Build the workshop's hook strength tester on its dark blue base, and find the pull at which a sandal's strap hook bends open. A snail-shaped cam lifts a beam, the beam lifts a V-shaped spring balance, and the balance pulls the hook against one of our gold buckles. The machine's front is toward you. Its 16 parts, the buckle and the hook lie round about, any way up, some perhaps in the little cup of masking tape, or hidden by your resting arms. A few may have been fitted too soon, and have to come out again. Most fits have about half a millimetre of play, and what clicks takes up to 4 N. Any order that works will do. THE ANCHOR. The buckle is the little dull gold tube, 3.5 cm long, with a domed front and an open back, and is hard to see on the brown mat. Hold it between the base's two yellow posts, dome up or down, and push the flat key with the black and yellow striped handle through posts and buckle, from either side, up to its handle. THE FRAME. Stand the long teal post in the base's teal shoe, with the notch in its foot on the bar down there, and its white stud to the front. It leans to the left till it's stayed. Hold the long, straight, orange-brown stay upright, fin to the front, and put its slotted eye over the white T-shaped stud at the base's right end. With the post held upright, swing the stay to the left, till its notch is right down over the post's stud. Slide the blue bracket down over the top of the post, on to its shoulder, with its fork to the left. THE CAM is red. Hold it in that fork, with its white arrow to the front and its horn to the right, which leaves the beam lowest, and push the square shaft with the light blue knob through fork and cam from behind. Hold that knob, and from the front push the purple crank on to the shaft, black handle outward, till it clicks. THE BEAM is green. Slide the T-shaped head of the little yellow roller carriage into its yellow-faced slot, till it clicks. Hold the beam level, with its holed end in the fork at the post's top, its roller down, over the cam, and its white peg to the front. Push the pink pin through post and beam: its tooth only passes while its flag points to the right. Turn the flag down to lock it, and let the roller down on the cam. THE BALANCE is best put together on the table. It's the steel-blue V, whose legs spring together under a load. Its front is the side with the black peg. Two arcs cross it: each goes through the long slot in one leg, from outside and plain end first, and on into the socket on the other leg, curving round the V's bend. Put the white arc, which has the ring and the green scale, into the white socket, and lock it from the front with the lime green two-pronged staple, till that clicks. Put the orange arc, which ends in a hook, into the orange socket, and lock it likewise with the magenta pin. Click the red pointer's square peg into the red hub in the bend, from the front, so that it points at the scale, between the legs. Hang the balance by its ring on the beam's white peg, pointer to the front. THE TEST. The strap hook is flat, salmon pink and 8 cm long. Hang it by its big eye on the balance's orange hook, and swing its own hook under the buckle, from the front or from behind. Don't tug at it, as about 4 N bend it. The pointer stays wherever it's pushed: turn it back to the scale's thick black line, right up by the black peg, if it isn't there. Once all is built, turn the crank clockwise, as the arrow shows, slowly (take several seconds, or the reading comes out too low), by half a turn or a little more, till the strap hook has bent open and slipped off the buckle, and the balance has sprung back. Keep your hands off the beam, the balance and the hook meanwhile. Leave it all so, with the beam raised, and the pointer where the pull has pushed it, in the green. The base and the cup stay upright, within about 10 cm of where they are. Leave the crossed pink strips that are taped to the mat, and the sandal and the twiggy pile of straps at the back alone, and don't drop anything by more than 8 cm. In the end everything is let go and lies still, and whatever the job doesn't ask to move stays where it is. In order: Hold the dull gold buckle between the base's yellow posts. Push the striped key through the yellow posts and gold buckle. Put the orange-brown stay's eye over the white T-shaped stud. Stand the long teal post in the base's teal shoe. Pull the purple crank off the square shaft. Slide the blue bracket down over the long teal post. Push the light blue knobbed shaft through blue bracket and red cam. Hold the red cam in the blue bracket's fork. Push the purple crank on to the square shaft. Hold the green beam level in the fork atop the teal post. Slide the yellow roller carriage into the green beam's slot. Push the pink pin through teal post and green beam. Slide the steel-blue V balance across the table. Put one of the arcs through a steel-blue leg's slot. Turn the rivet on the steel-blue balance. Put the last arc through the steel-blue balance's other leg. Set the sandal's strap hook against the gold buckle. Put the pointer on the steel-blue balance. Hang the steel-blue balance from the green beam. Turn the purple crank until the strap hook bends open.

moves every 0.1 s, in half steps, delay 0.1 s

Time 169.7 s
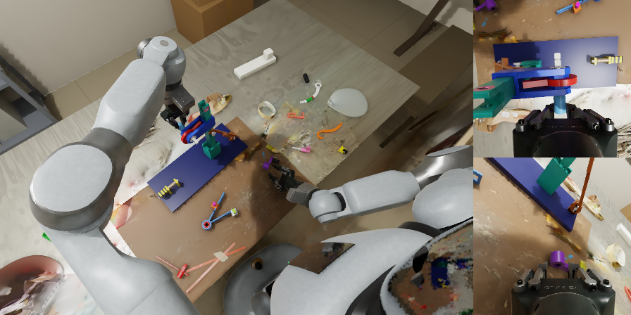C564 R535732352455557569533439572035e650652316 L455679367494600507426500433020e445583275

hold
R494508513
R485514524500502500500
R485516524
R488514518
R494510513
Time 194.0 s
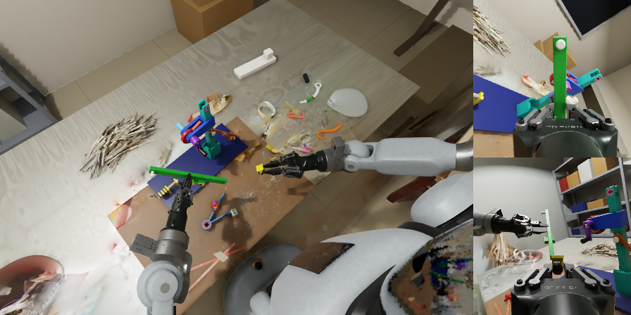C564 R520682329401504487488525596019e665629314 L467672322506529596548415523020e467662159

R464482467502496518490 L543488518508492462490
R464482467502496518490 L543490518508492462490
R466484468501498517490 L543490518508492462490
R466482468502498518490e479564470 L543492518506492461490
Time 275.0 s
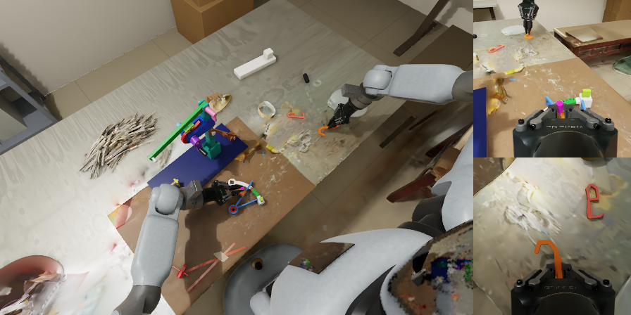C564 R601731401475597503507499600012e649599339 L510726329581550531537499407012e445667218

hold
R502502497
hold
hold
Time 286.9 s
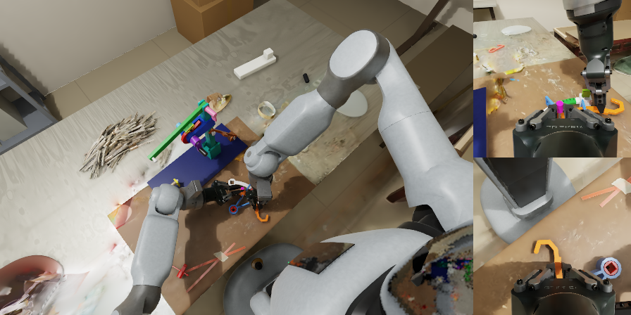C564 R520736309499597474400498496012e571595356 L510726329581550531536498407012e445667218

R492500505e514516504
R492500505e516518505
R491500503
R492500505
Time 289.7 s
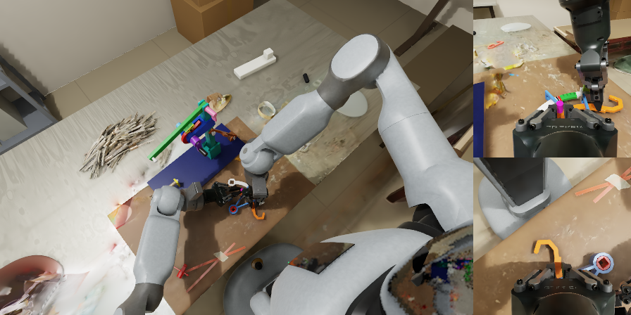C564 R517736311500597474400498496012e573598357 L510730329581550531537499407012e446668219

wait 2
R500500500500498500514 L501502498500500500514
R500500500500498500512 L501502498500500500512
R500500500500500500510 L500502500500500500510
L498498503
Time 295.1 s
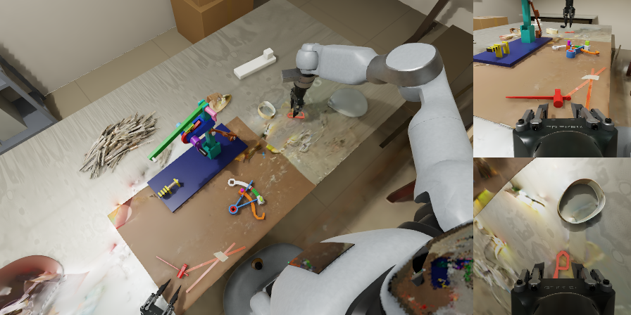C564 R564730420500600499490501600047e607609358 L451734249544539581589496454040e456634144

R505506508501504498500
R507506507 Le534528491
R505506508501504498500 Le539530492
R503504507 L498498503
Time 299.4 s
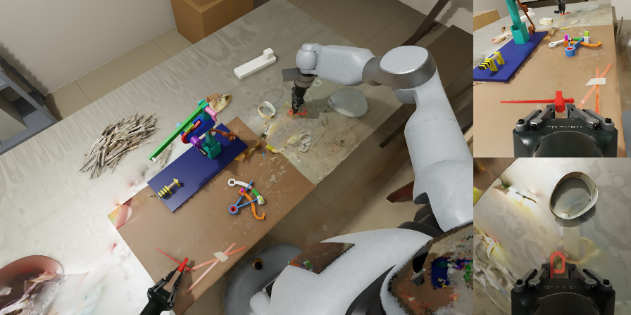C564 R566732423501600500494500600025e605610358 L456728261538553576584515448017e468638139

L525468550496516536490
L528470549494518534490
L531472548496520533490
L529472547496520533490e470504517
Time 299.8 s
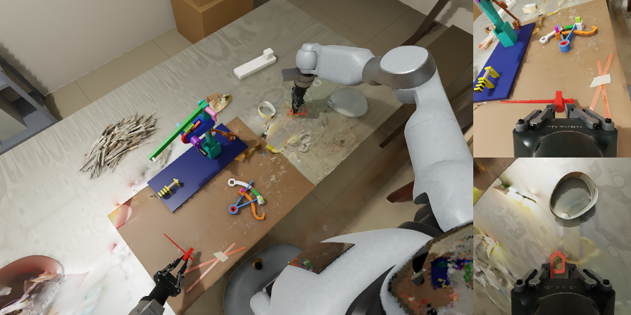C564 R566732423501600500494500600025e605610358 L460724269531566569571532438017e465636140

L530476546496520533490e466506523
L533476545497524531490
L531478544495524530490
L529482540495524530490
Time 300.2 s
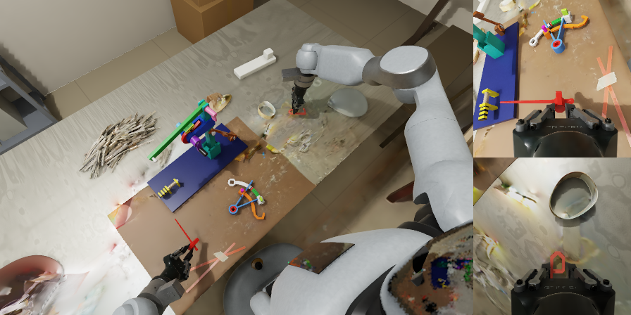C564 R566732423501600500494500600025e605610358 L465721278523575561552544427017e457637145

L533482541495526530490
L533484538493526529490
L533484538493526529490
L532488535494528527490
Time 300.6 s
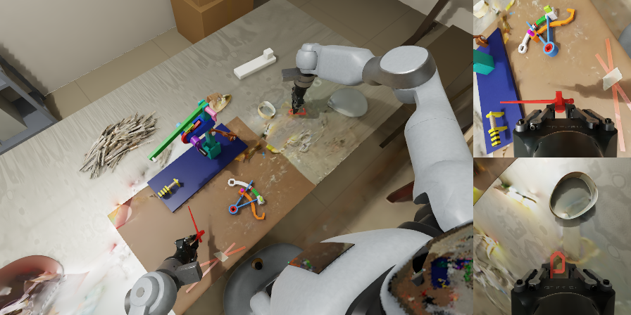C564 R566732423501600500494500600025e605610358 L469719285515583554528548417017e446640156

L534490536495528526490
L532492535494528527490
L535492534495528526490
L534494532495528526490
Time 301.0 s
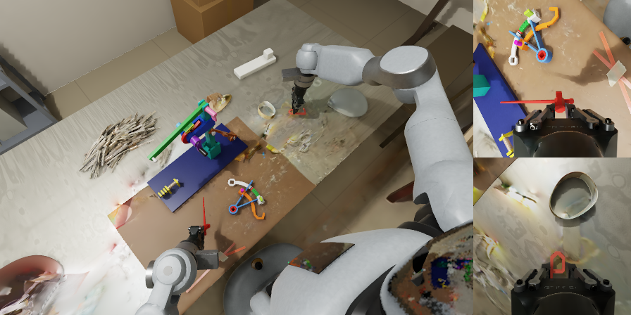C564 R566732423501600500494500600025e605610358 L475717291508588547501547412017e442650170

L534496529494530525490
L535496530494530525490
L532498532493528526490
L534504529493530526490e489524591
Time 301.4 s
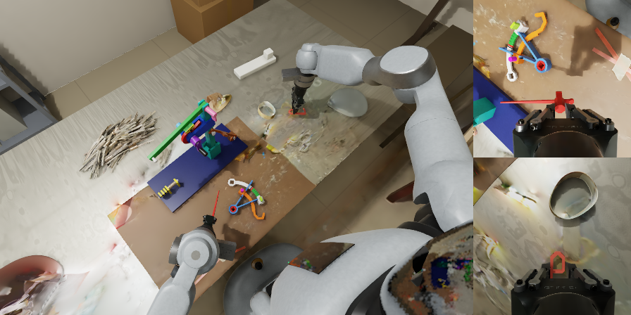C564 R566732423501600500494500600025e605610358 L481716297500591542474540412017e442660185

L532504528494530525490e485512590
L529506526493530526490
L533506526491530525490
L533508526491530525490
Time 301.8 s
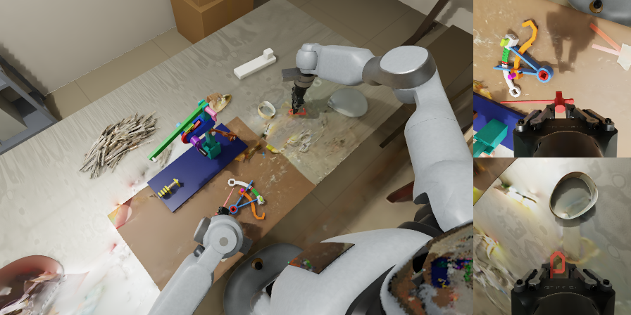C564 R566732423501600500494500600025e605610358 L489717302492592538450529419017e440661205

L519506526490530530490
L524508522489530528490e462378680
L520506527490530530490
L507506519495518518490
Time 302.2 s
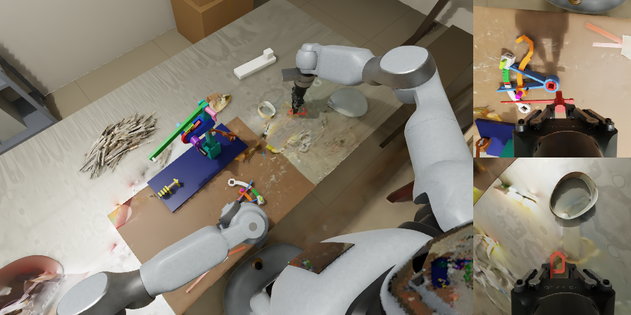C564 R566732423501600500494500600025e605610358 L496718307483592534430513430017e430643238

L505508515496514514490
L510510514493516515490e522452576
L514506519495516516490e527450579
L500510514498508511490
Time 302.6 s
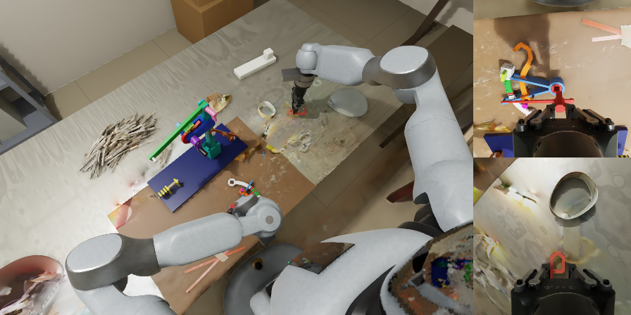C564 R566732423501600500494500600025e605610358 L499719309478592533421503439017e433633255

L495516504
L496516502e505470522
L499514502e506464528
L494508506
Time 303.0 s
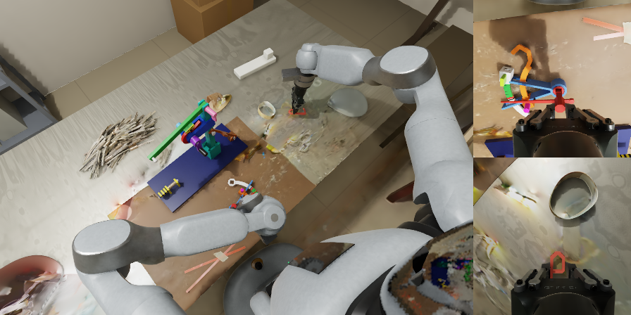C564 R566732423501600500494500600025e605610358 L500722310476592532419500441017e436629261

L494512501
L498514503499502502490e508484517
L498510503e509476520
L494500506
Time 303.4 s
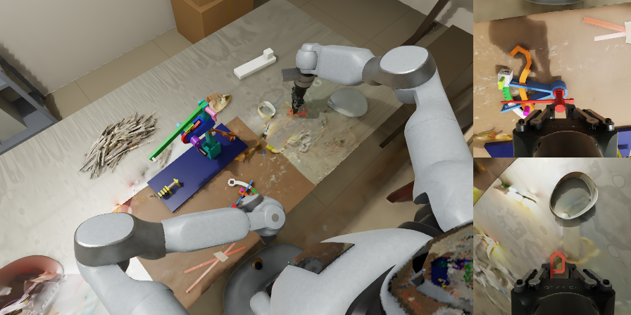C564 R566732423501600500494500600025e605610358 L500724310476592532419499442017e437626264

L496500502
hold
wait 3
L499502502499496497490
L499506502498494496490
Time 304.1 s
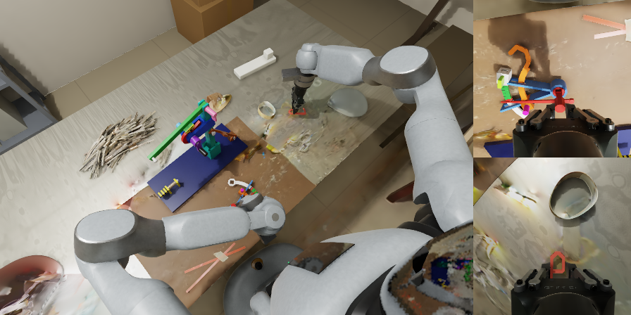C564 R566732423501600500494500600025e605610358 L500724311476592532419499441017e437624265

L499508502
L500508500e502490508
L500508500e503486509
L499506502
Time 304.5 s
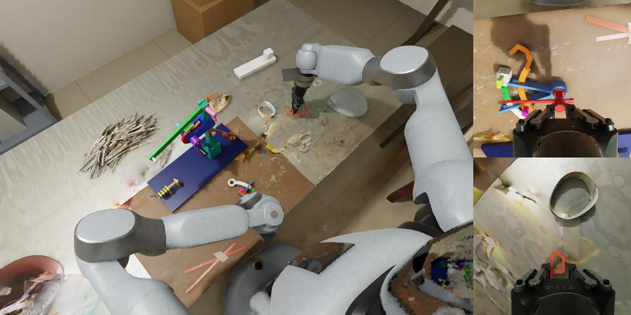C564 R566732423501600500494500600025e605610358 L500726311476592531420500440017e437624265

L500506500
hold
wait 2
L501506498
L501510498
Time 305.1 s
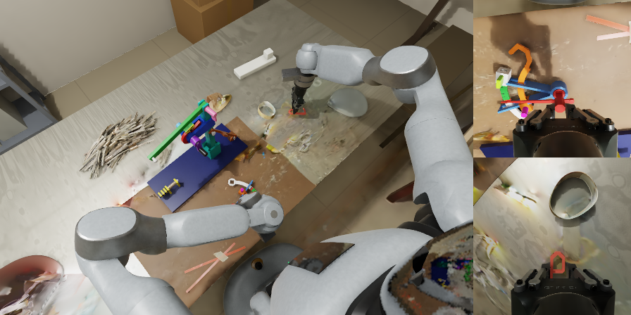C564 R566732423501600500494500600025e605610358 L499726311476592531420500440017e437623266

L500514500
L500514500
L500514500
L500512500
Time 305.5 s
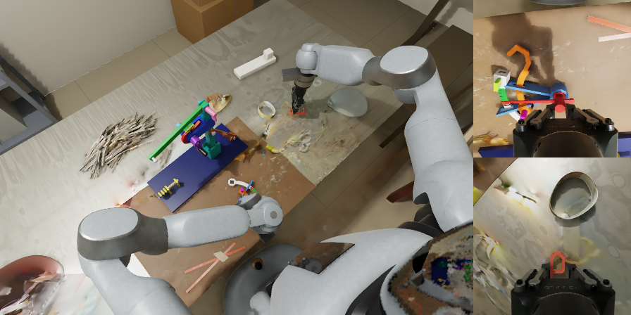C564 R566732423501600500494500600025e605610358 L499729311476592531420500440017e438624266

L500508500
L500508500
L500510500
L500510500
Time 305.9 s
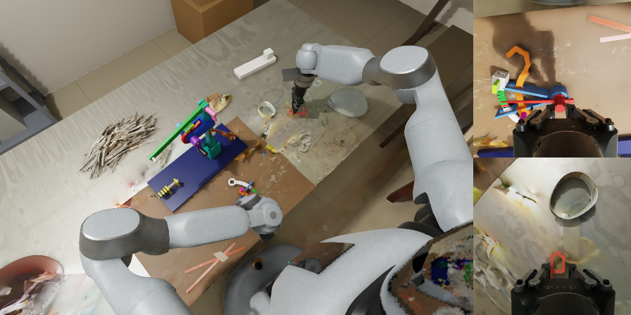C564 R566732423501600500494500600025e605610358 L499730311476592531420500439017e438625266

L500506500
L501504498
L501504498
L499504497
L499504497
L499504497
L501504498
L501504498
L499504497
L499504497
L499504497
L501504498
L501504498
L499506497
L499508497
L499510497
L499512497
L499510497
L500510496500498500490
L500508496500492500490
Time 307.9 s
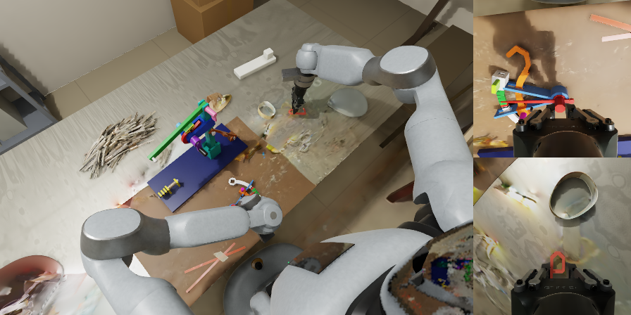C564 R566732423501600500494500600025e605610358 L499731312476592532421500439018e439626266

L500508496498486499490
L500506496498484499490
L500504496498484499490
L500504496498484499490
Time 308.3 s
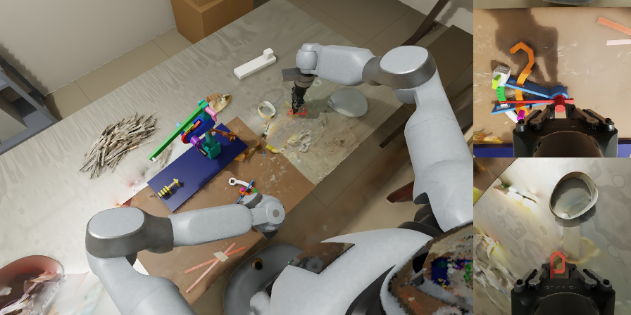C564 R566732423501600500494500600025e605610358 L499731312474592530426501432018e440627267

L500502496497484501490
L500502496497486501490
L500502496500488500490
L499502497500490500490
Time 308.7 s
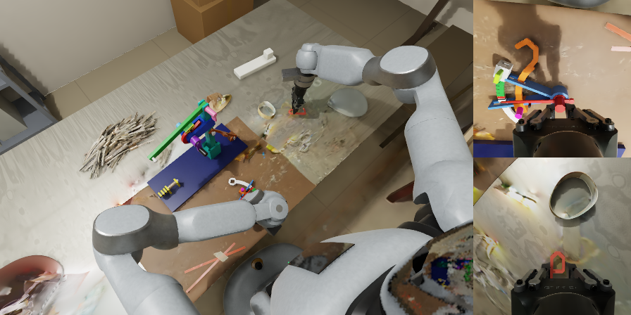C564 R566732423501600500494500600025e605610358 L499731312471592526434500425018e442629268

L499502497498492499490
L499502497
L499502497
L499502497
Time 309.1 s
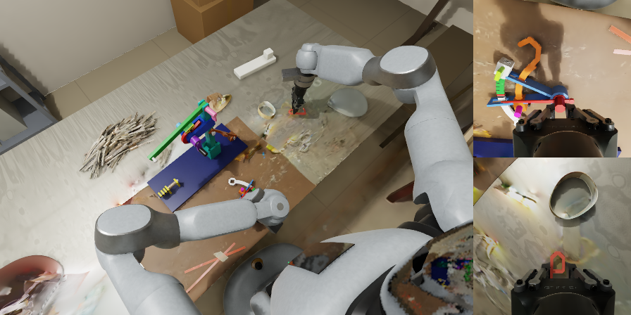C564 R566732423501600500494500600025e605610358 L499731312470592525437501422018e443629269

L499502494
L499502497
L499502497
L499502497
L499502497
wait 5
L499502497499500502514
L499502497499500502512
L499502497500500500510
L501496506
L501496506
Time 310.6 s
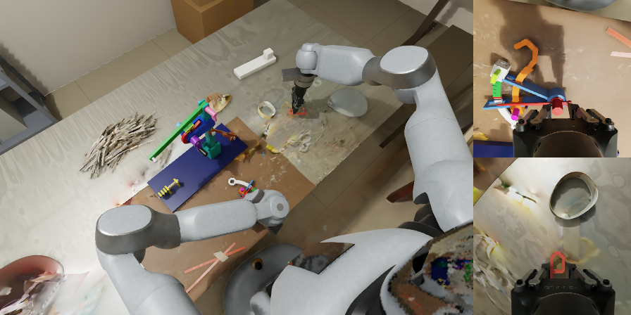C564 R566732423501600500494500600025e605610358 L499732310469592524438500422028e443630269

L502496504
L502496504
L509472497
L516450489501498498500
L520456494503490488500
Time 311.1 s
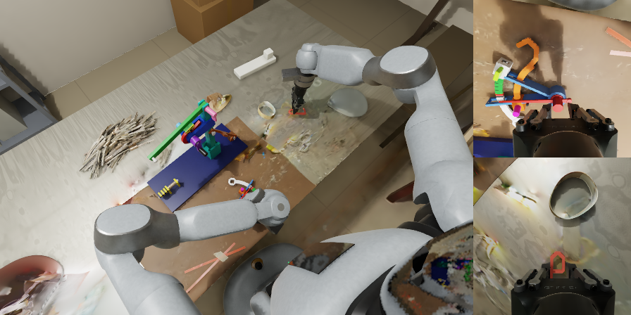C564 R566732423501600500494500600025e605610358 L500728310469592524438500421028e442629268

L517478499505482477500
L508492503506476473500
L511496502505476470500
L509496504502474471495
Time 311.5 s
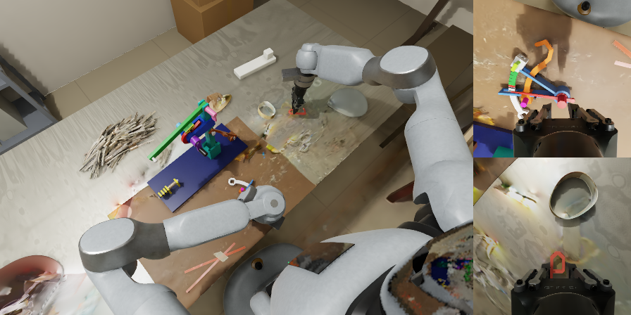C564 R566732423501600500494500600025e605610358 L503723311481595525450512414028e437633260

L509496504502474471495
L510498507501474469493
L508502503500474471500
L505504508498472473495
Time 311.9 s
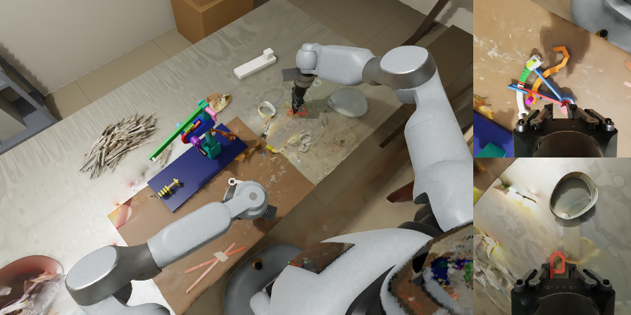C564 R566732423501600500494500600025e605610358 L505723312497597524470522407022e432641246

L506508506497472472500
L505508508495472471495
L503510507495474471500
L502514508494474472495
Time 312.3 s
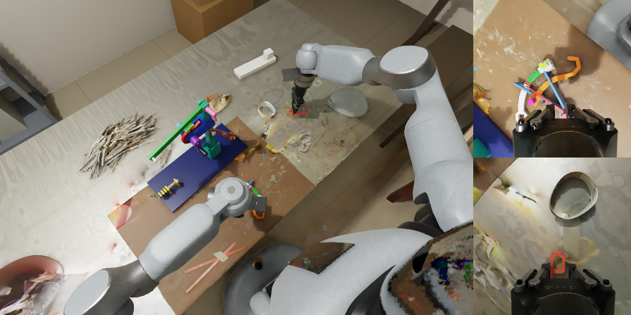C564 R566732423501600500494500600026e605610358 L508723313513596523493524403017e432648235

L501516506491474473500
L502518508491474473500
L500520507488474474500e523542457
L500522504487476475500e526542464
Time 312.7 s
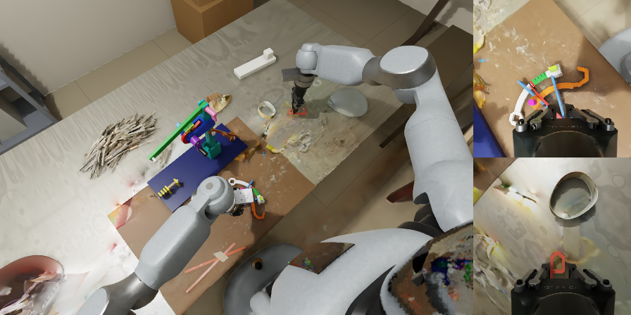C564 R566732423501600500494500600026e605610358 L509726315529593521514518403013e434654227

L502520504490478479500
L501516506492482483500
L502514504491486485500
L500514504493488486500
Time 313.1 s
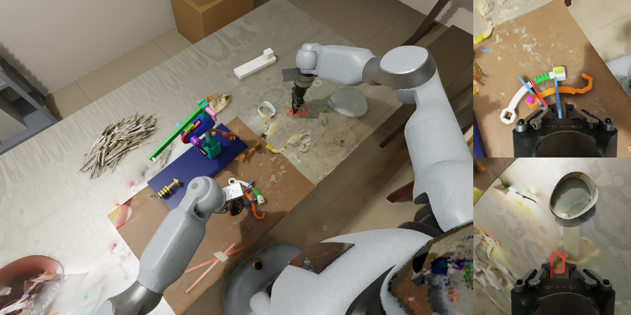C564 R566732423501600500494500600026e605610358 L510729315539590519530508405013e438660222

L500514504493488486500
L501514503491488487500
L501510503495492492500e516518494
L500506500e512512493
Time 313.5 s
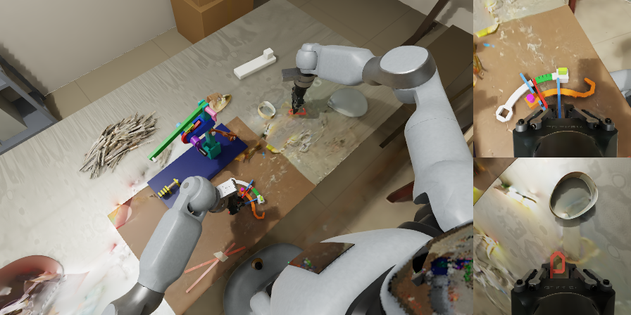C564 R566732423501600500494500600026e605610358 L510731316546587518537500407013e440663220

hold
hold
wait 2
L511516502496500509504
L522530507491500521500
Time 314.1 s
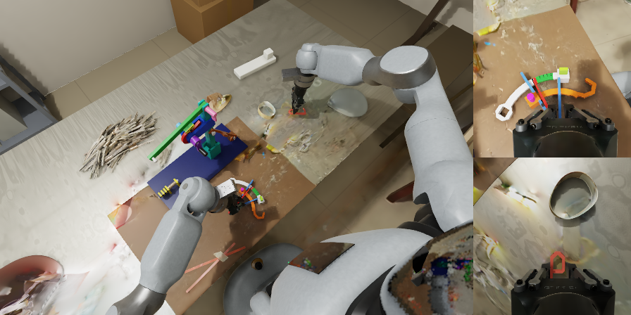C564 R566732423501600500494500600026e605610358 L510732316545587518538500408014e443665220

L526526507493502515500
L527524503494498501500
L502518504
L499510502
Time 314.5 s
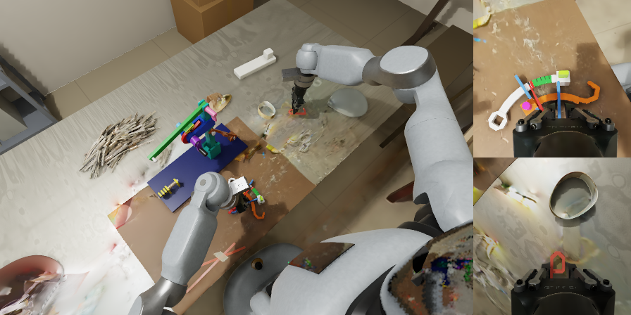C564 R566732423501600500494500600026e605610358 L515736318538591515537499407017e453673224

L499504502500500500484
L500502500500500500484
L500502500500500500490
hold
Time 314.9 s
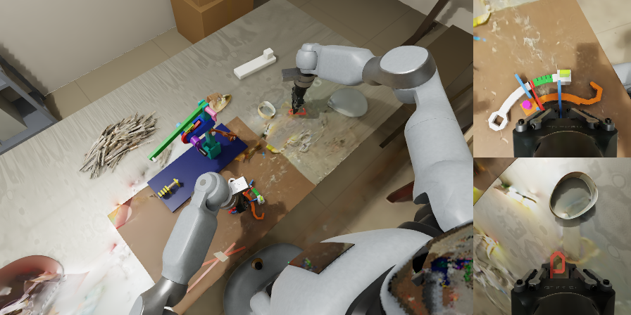C564 R566732423501600500494500600026e605610358 L514737318539591515538499407005e453673224

hold
hold
L500486500
L500470500
L501458503e527518498
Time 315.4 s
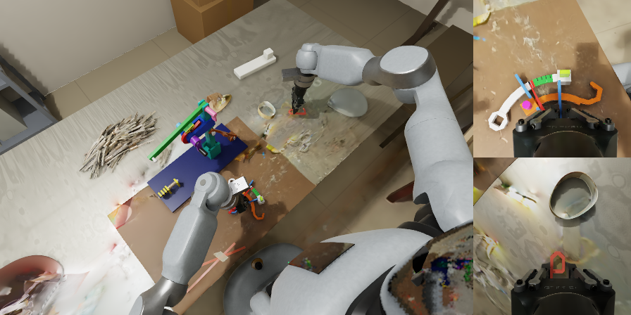C564 R566732423501600500494500600026e605610358 L514736317538591514538499407005e453673224

L506454506
L506472502
L502486504
L502494501
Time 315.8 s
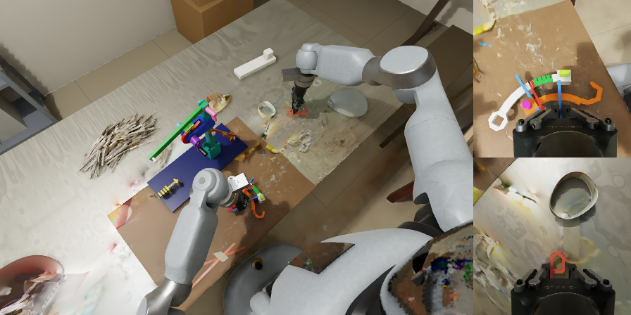C564 R566732423501600500494500600026e605610358 L514731318538591514538499407005e457675224

L502496501
L502496501
L502496501
L502496501
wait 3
L479484503513500509496
L457470503528500516496
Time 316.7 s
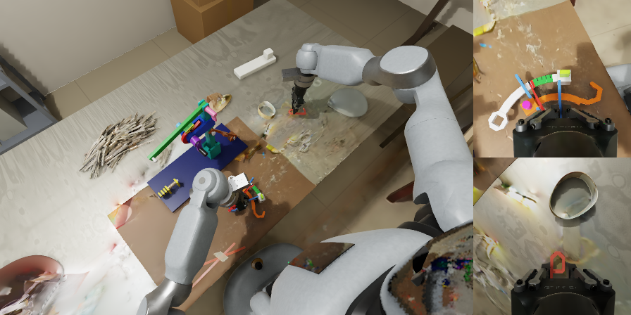C564 R566732423501600500494500600026e605610358 L514730318537591516538501407005e456675222

L448460502533500519496
L453460503533500519496
L453458506533500519496
L451462502532500521496
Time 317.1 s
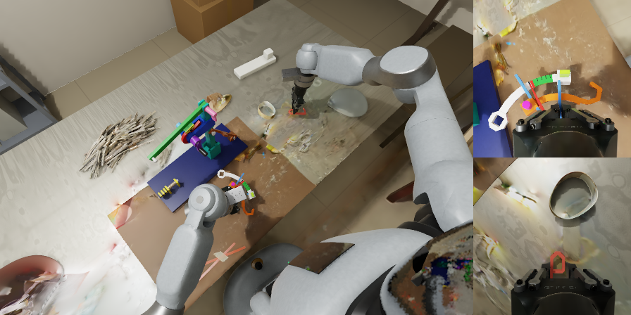C564 R566732423501600500494500600026e605610358 L503723319525590536537526411005e453674210

L451462502532500521496e511500424
L452464500532500521496e525506421
L454466501530498520496
L450466504529498521496
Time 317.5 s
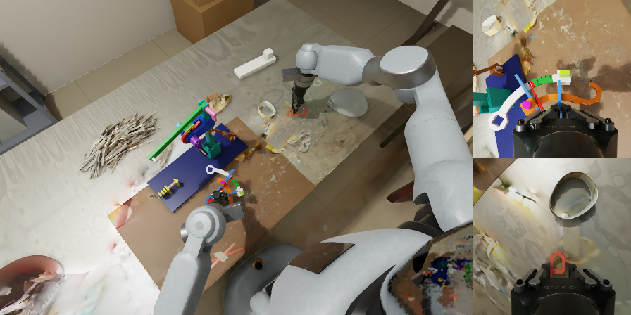C564 R566732423501600500494500600026e605610358 L492716320511582556531551420005e454673195

L449468505530498524496e530498427
L448470502530496524496e543502426
L452474500527494520496
L447474501528494523496
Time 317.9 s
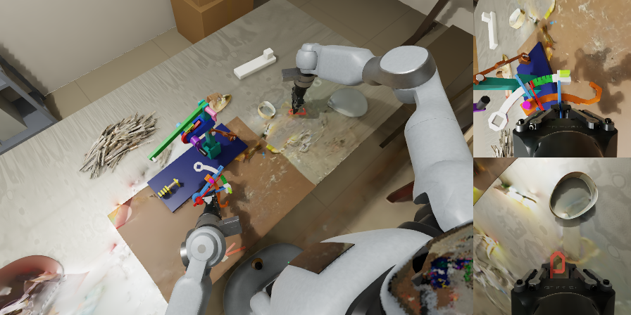C564 R566732423501600500494500600026e605610358 L481709322497569573523571434005e459672181

L446476503527494525496e536494445
L448480502524492525496e549500450
L446484503525490523496
L446486503524490525496
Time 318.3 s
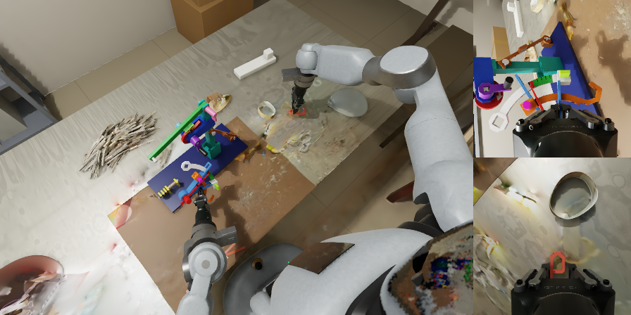C564 R566732423501600500494500600026e605610358 L470703323482551584512586451005e465670171

L442490501521488526496e546506473
L444488502521488526496e559514479
L445492500523488524496
L446492503521488523496
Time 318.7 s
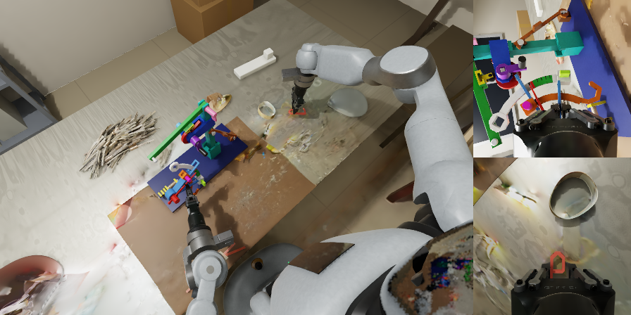C564 R566732423501600500494500600026e605610358 L459698324467530590498595468005e474671166

L465500499512490515496e548516500
L473502502509492513496e556520502
L471498505509492513496
L466498504509494513496
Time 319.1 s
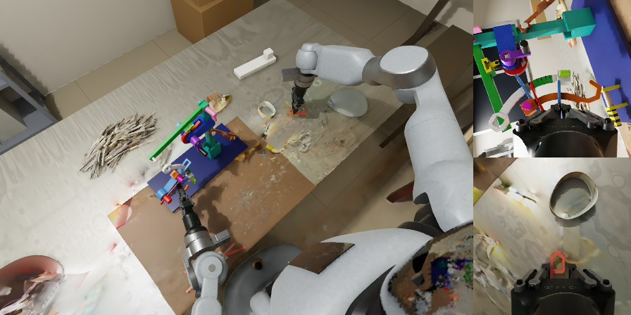C564 R566732423501600500494500600026e605610358 L452697325458517589489597477005e482674166

L478496505506496509496e535512508
L484500506e540514509
L488502507
L486500507
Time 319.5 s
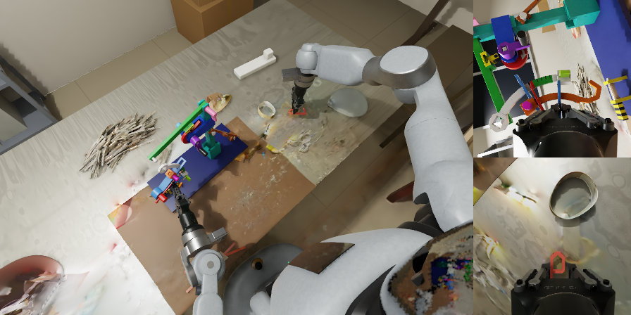C564 R566732423501600500494500600026e605610358 L448696326455512589485597480005e488676168

L489498510
L490500508502500501496e520510510
L490500508e524510511
L491502506
